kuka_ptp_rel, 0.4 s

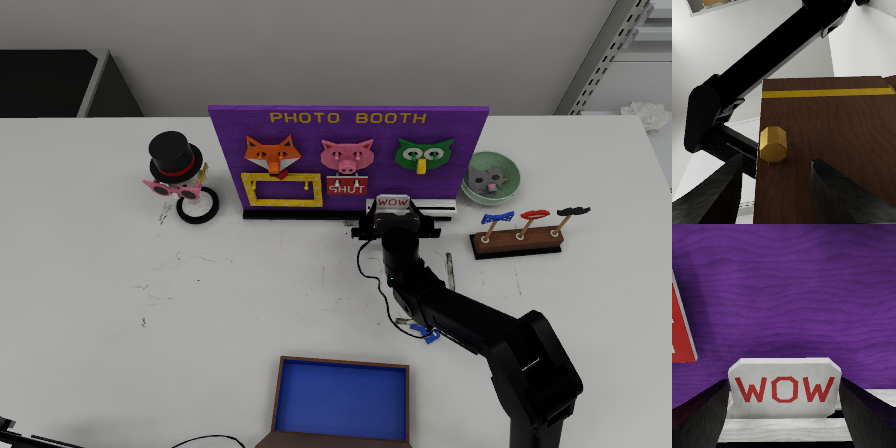R joints 31 117 65 35 29 8, 513 -103 90, 98 -1 -21, -1 -100 -1, 68. L joints -103 24 1 29 -25 110, 24 46 152, 20 -98 7, 25 -2 -97, 38. Camera 5 0 908, 49 1 -87, 1 -100 -1

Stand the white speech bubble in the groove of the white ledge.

R: PTP_REL {A1 0.00, A2 -0.03, A3 -0.06, A4 0.00, A5 0.00, A6 0.00}
R: GRIP(26.5)
L: GRIP(38.3)
